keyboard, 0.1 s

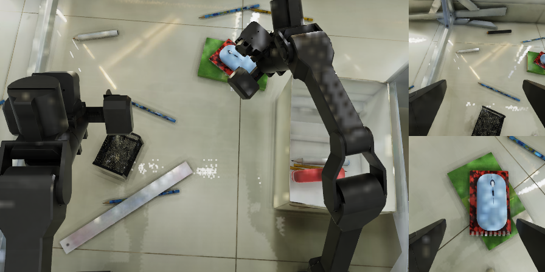R 141 769 391, -31 89 32, 66 -4 75, 79. L -183 592 236, -2 65 76, 100 1 2, 86. Camera 883, 4 96 27, 100 -5 0

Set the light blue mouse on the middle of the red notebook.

R> d3 r18 s22 i2 j1 x1
